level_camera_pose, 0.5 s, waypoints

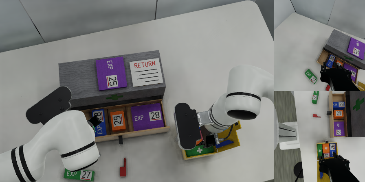R 178 813 165, -2 100 0, -16 0 99, 46. L -137 778 174, -13 95 29, 79 -8 60, 42. Camera 900, 0 94 33, 100 0 0
R544703291498600500484500599046 L466695294487595529579492560042

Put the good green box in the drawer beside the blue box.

R544703291499600500484500599045 L462697285489598516554492584041
